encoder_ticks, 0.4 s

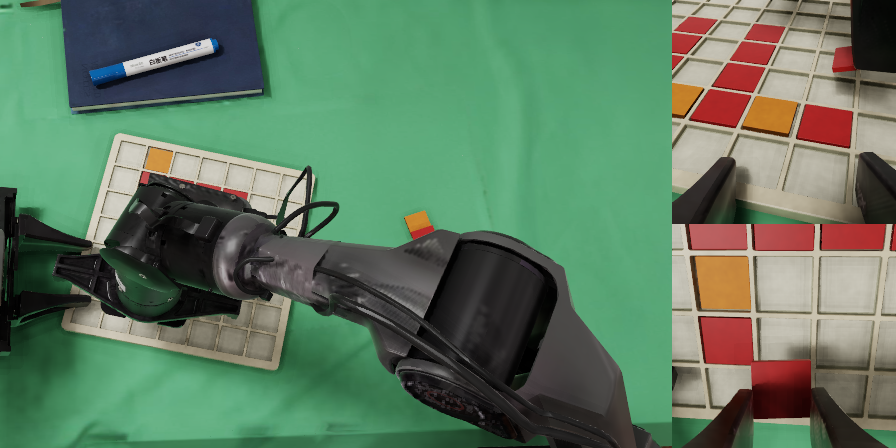R joints 63 124 -82 1 48 73, 189 75 44, -1 12 -99, -20 -97 -11, 24. L joints 13 138 -37 98 -69 8, 229 147 16, 3 -94 -34, -100 -4 2, 50. Camera 2 -6 865, 31 -12 -94, -4 -99 11
2760,3457,1112,2064,2597,2881,24,2194,3617,1633,3160,1259,2134,50

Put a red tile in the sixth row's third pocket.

2764,3471,1106,2079,2588,2893,17,2196,3627,1626,3147,1336,2142,50
